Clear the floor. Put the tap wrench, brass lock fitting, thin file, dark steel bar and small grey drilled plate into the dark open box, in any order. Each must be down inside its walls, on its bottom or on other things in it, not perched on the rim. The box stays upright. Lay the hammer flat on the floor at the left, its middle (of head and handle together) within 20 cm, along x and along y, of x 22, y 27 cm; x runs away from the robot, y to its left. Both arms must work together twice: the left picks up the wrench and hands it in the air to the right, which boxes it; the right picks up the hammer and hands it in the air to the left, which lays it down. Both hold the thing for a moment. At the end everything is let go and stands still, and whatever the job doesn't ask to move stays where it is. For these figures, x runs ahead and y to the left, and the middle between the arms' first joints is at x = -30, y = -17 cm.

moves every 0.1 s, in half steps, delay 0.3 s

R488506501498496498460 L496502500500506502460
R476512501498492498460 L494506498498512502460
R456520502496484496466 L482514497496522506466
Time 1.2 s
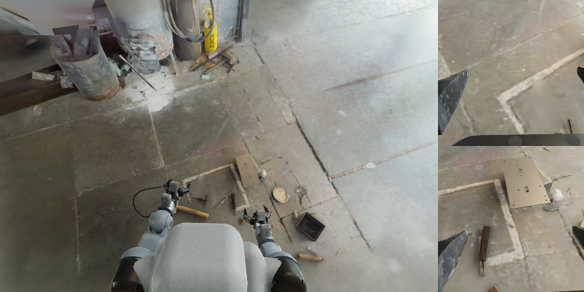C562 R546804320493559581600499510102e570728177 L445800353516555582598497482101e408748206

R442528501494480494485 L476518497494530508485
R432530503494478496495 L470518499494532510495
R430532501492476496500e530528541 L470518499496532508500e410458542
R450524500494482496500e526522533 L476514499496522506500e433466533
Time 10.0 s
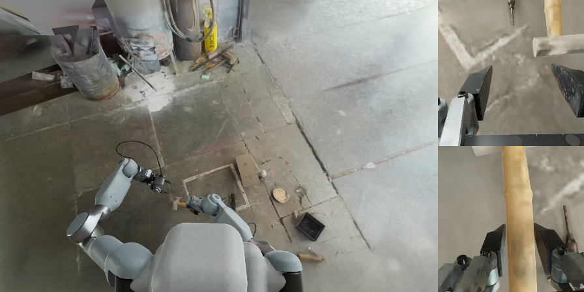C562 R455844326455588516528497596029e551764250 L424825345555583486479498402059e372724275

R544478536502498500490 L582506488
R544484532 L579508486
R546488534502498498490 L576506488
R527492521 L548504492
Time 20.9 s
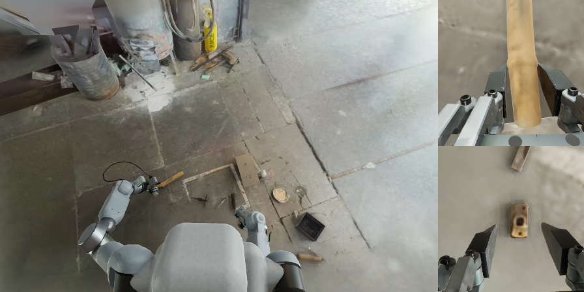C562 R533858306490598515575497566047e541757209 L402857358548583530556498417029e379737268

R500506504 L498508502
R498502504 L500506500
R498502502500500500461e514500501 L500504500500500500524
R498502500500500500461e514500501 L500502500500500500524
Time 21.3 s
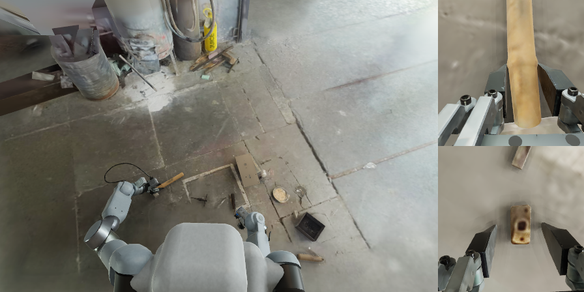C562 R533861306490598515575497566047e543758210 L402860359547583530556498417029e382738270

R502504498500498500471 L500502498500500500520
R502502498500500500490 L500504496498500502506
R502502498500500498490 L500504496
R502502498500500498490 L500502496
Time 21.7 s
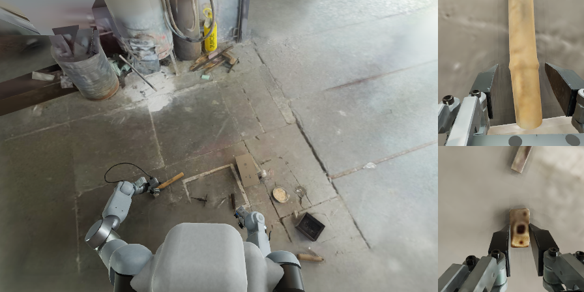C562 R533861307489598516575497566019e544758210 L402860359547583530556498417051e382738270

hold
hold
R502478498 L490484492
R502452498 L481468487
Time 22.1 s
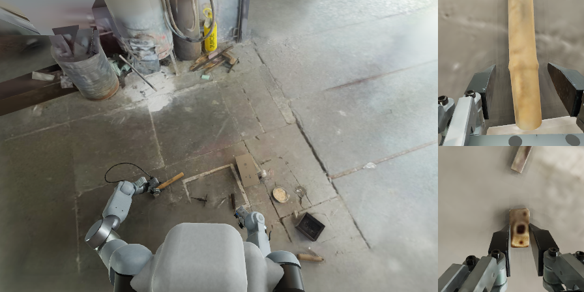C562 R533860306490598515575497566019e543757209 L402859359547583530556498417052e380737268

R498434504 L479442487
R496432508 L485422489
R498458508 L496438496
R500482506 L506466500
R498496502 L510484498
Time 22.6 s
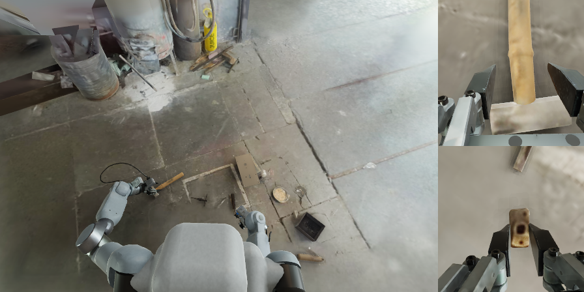C562 R533851305490598515575497567019e541756208 L397850356546584530557498418052e375734264

L502484498
L500482500
L502482502
L502490502
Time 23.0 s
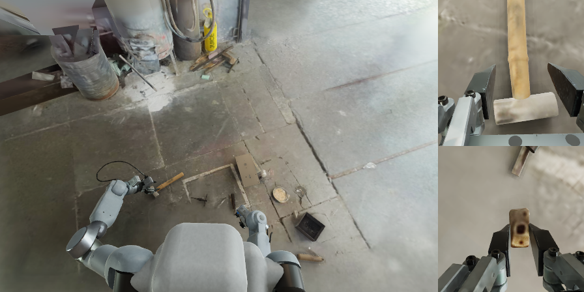C562 R534849306490598516575497567019e541756207 L398845356547583530556498417052e371730261

L500496500
hold
hold
hold
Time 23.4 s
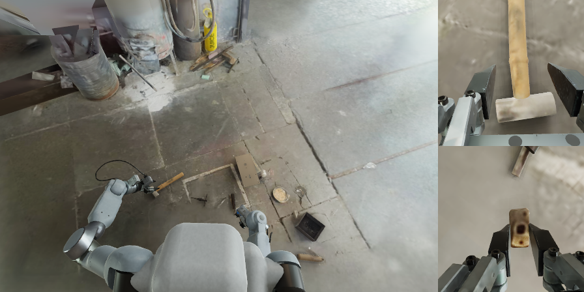C562 R533849306490598516575497566019e541756207 L398843356547583530556498417052e370729260

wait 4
R514490499500498500490
R530478501
R564458503500496498490
R584444502500494498490
R600436505502494498490
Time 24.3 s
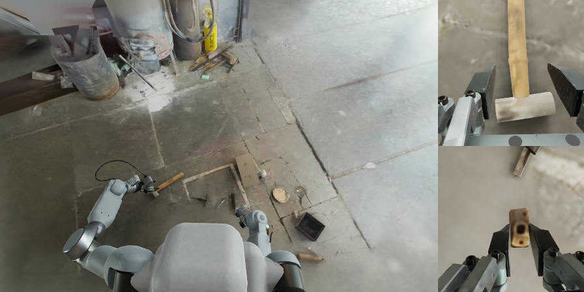C562 R537846306489598515574498567019e545756207 L398843356547583530556498417052e370729260

R600434505502494498490
R594454504e576486498
R584474504502496498490e566486501
R576486498
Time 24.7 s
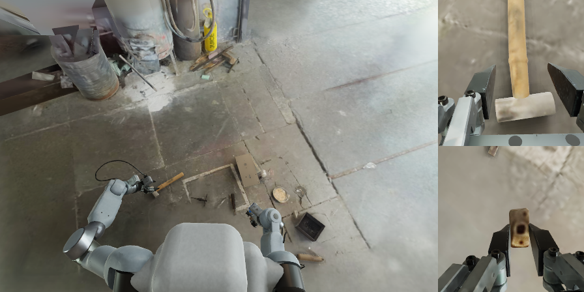C562 R554834306488598515571498570019e557755207 L398843356547583530556498417052e370729260

R576498498500496498490
R578506498500496500490
R582510498498496500490
R556506499e542488506
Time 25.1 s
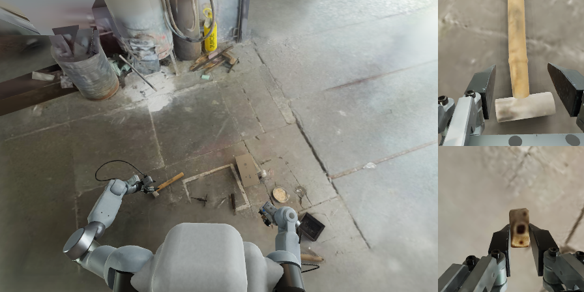C562 R568831307488598515568497573019e568753207 L398843356547583530556498417052e370729260

R556506499e544486504
R566508497500496498490
R584512496
R554508497
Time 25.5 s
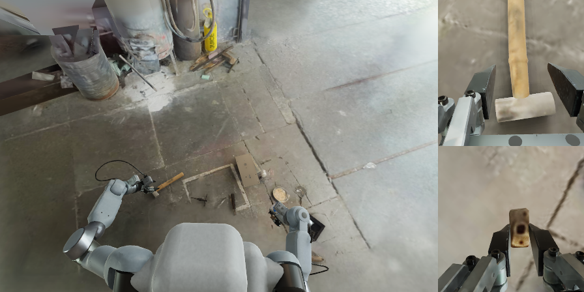C562 R578832307487598515567498574019e574751209 L398843356547583530556498417052e370729260

R554506499500498498490e546480506
R564506503500494500490e560472509
R586510496498496498490
R554510495
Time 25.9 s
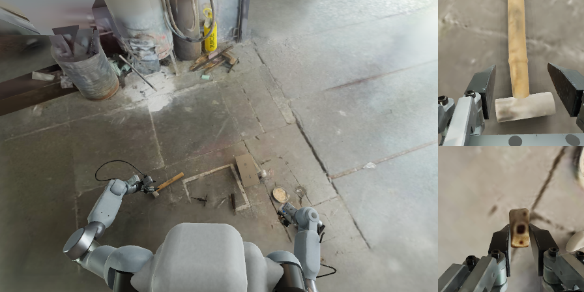C562 R591833307487598515565497576019e582748210 L398843356547583530556498417052e370729260

R554506499500498498490e544474508
R564506501e559466513
R586510494498496496490
R552510494
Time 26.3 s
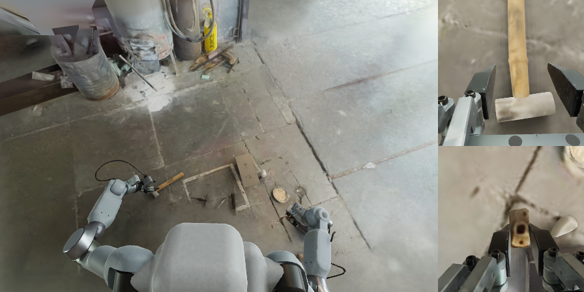C562 R603834308486598515563497577019e590744212 L398843356547583530556498417052e370729260

R554506499500498500490e539476514
R566506503e547468520
R578508496
R566510495498500498490
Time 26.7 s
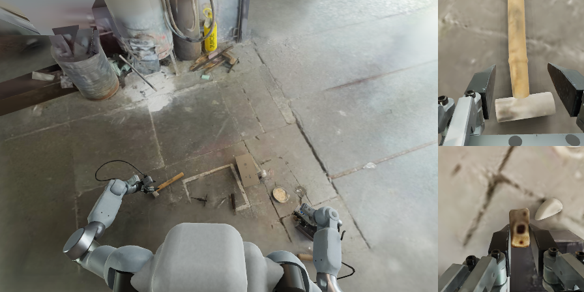C562 R612835307485598515561497579019e597740215 L398843356547583530556498417052e370729260

R564510499
R560514501e531478529
R550522502e529480527
R534538494
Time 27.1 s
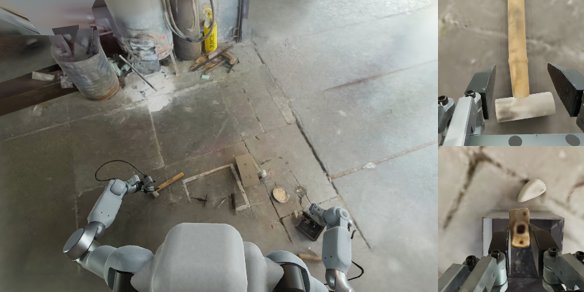C562 R626837307487598514560497580019e603736218 L398843356547583530556498417052e370729260

R516550495
R506556498
R502554498
R502538498
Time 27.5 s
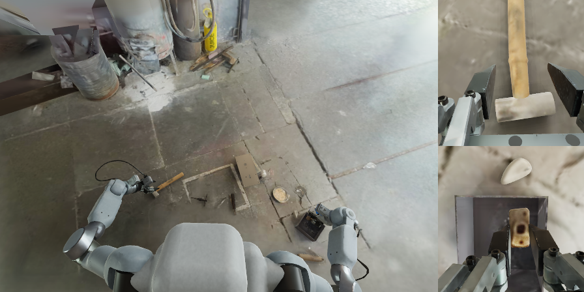C562 R632845307487598514561497580019e606736224 L398843356547583530556498417052e370729260

R502530500
R502528500
R500528500
R502522498
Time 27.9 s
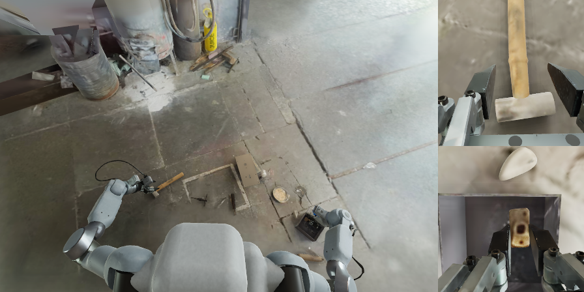C562 R633852307487598514561497579019e604738227 L398843356547583530556498417052e370729260

R502516500
R502516500
R500516500
R502516500
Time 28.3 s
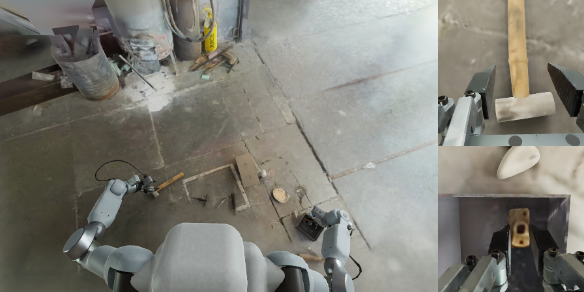C562 R632856307487598514561497579019e603740229 L398843356547583530556498417052e370729260

R502510500
R502506500
R502504500
R502504500500498500514
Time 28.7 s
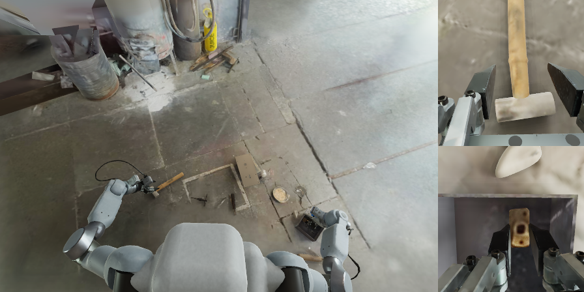C562 R632859307487598514561497579019e602741230 L398843356547583530556498417052e370729260

R502504500500498500509
R502502500500500500507
hold
hold
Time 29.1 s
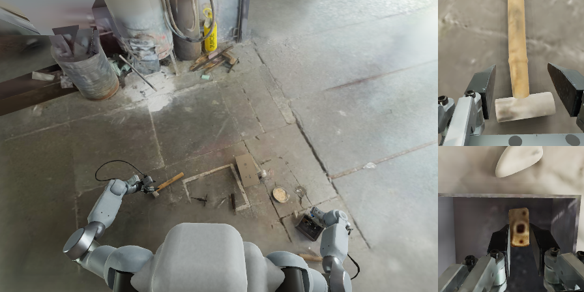C562 R632859307487598514560497580028e602741231 L398843356547583530556498417052e370729260

hold
R502484500
R502468500
R504434502
R504410504500502500500
R505418516502510498500
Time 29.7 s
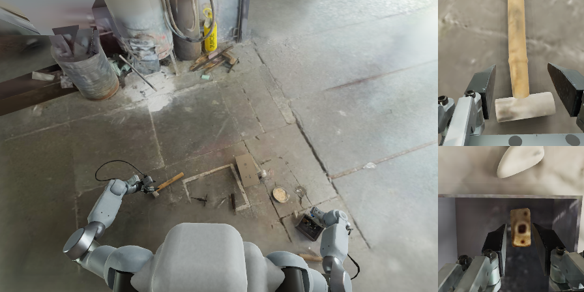C562 R632857307487598513561498580028e603740229 L398843356547583530556498417052e370729260

R503438524502518498500
R497472532500528500500
R500492542502534500500
R496504546502538502500e487518523
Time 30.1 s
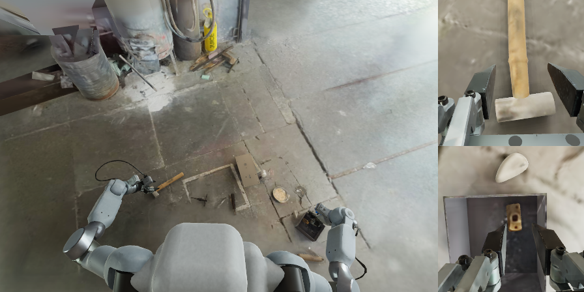C562 R633842309489598514569497572028e605737225 L398843356547583530556498417052e370729260

R502504544502540502500e485520527
R502506544500538500500
R498508544500538500500
R500504546502538500540
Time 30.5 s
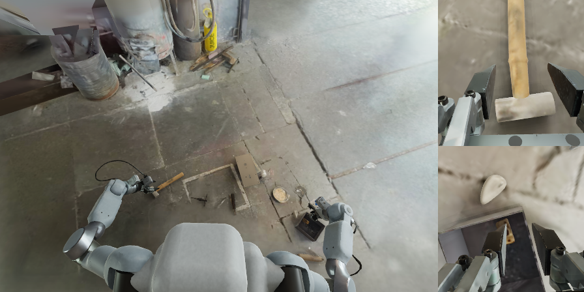C562 R633842317492598517584497554028e602740228 L398843356547583530556498417052e370729260

R502504546502540500540
R502504546502540500540
R500504546502540502533e359588601
R489504555504544508522e350572627
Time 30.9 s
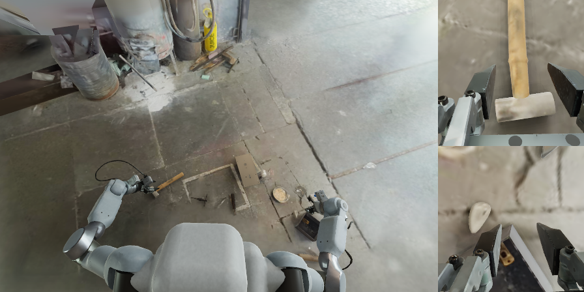C562 R634844325498598518596497528057e593747237 L398843356547583530556498417052e370729260

R493500560506546506511
R497498560506544504500
R495502554506542504500
R495502554506542504500
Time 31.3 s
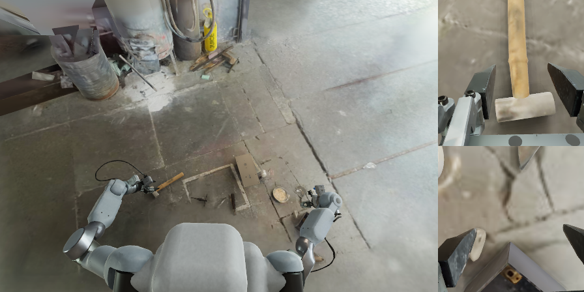C562 R635845333505599516600495498090e569757259 L398843356547583530556498417052e370729260

R494504552504542504500e433446647
R491506555504542504500e449428645
R487508559506542506500
R484512553506540506500
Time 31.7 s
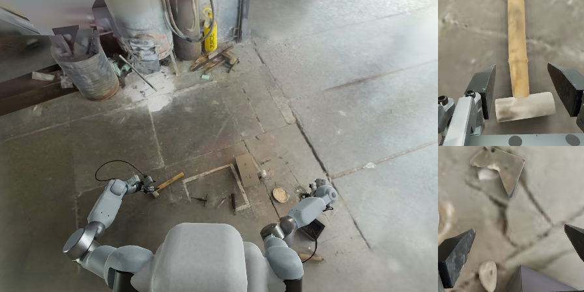C562 R637846340510598514596494473090e556753282 L398843356547583530556498417052e370729260

R488512545504536506500e504420588
R484512537504526506500e509436564
R488508533504520504500
R497506520502518502500
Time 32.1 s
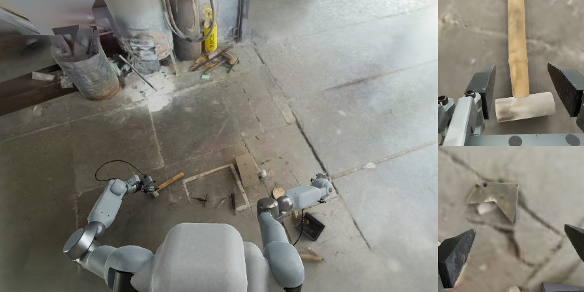C562 R636849349513598513584495446090e552739304 L398843356547583530556498417052e370729260

R497506518502516502500
R499504518502516502500e519464525
R497504514502512502500e519466523
R497504518502512502500
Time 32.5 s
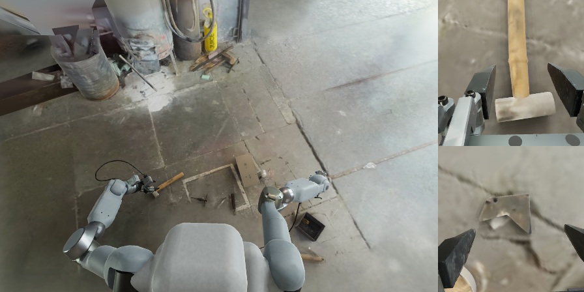C562 R636850352515598512578496437090e554731311 L398843356547583530556498417052e370729260

R497506516500514502500
R496504510502510502500
R498500506e508486508
Re506488506
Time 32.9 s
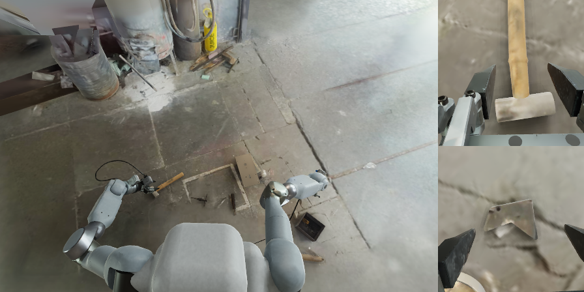C562 R636851355515598511571497430090e557726315 L398843356547583530556498417052e370729260

hold
hold
R502500496
R502500496
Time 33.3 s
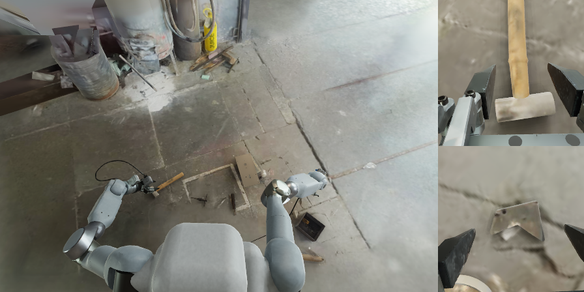C562 R635851356515598512571498430090e558725315 L398843356547583530556498417052e370729260

hold
hold
hold
R498516502500502500500
R498530502500506500500
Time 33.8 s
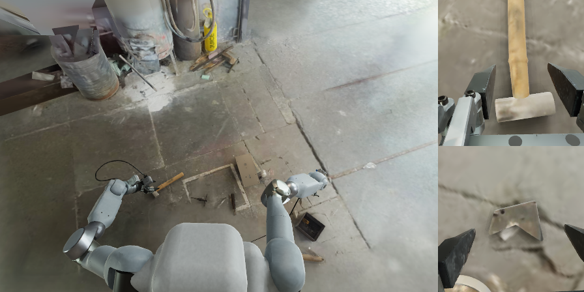C562 R635851355515598512571498429090e559725315 L398843356547583530556498417052e370729260

R492542502498508502500
R490548502498510502500e539510484
R490536506e529508487
R488524509
R494512504
